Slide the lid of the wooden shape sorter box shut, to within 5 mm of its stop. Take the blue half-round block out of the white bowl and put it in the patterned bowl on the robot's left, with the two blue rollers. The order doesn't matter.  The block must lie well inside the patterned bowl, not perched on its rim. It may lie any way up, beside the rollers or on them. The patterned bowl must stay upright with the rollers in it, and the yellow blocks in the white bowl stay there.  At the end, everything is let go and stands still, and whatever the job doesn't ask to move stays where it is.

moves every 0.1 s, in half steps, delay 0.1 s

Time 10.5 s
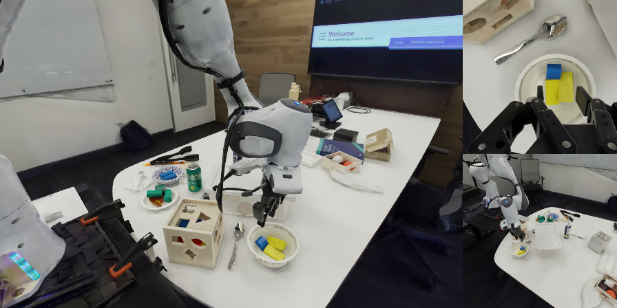C526 R526618370487599511568500573047e458466346

R503610520
R506616521
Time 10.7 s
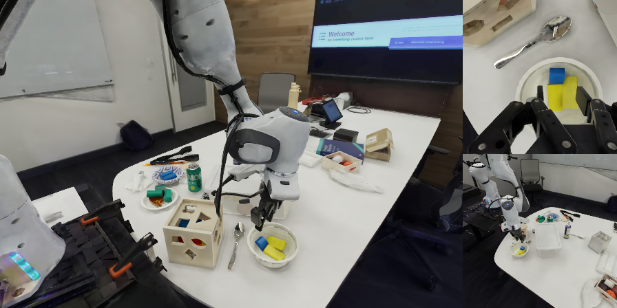C526 R524623371486598511569501572047e460470347

R507606519
R511592517
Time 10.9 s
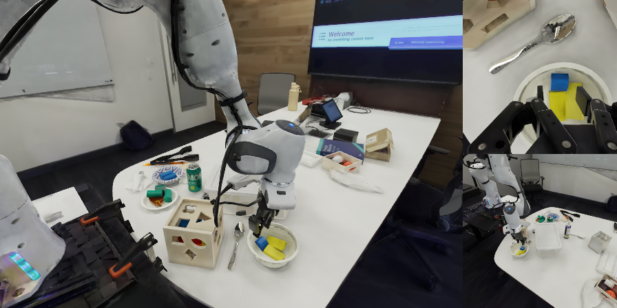C526 R523631372486598511569502572047e462475349

R514572514
R516556513502500493500
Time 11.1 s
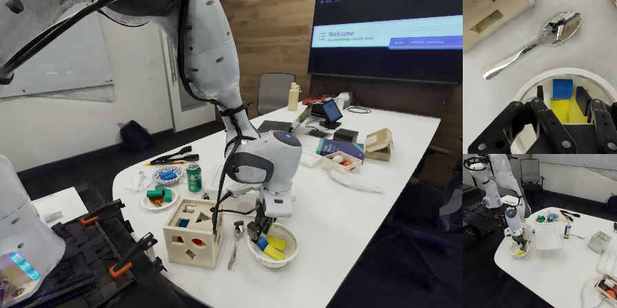C526 R523637373486598510569502572047e465480350

R514536510502500495500
R514522508
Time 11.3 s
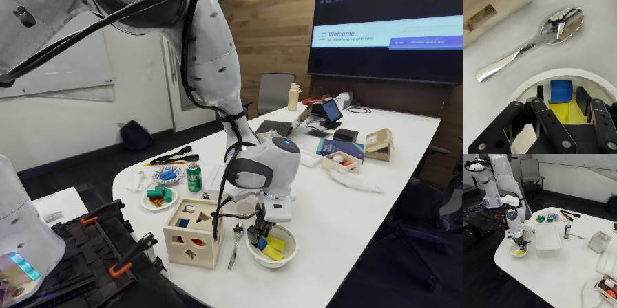C526 R523641373486599510569502572047e466483351

R513512506
R513508506
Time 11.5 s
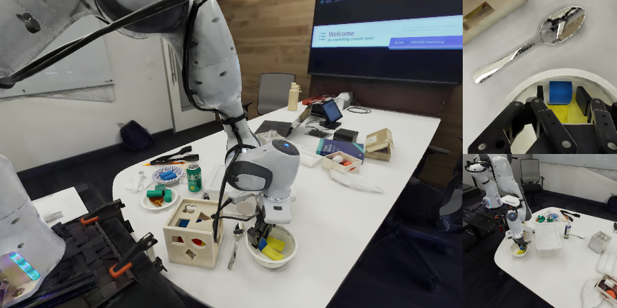C526 R523642373486599510569502572047e466484351

R510506505
R508506505
